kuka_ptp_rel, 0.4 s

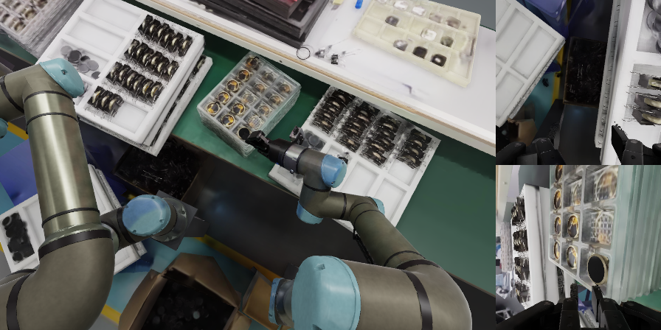R joints 105 -78 139 -186 -38 -137, 345 149 161, 13 85 -51, -8 -50 -86, 18. L joints 138 -111 115 -91 -94 134, 127 617 255, 1 -10 -99, 100 8 0, 61. Camera 67 17 1000, 23 11 -97, 43 -90 0

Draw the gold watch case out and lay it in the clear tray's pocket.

R: PTP_REL {A1 -5.32, A2 -15.19, A3 -0.13, A4 21.61, A5 2.66, A6 -7.89}
R: GRIP(50.1)
L: GRIP(60.5)
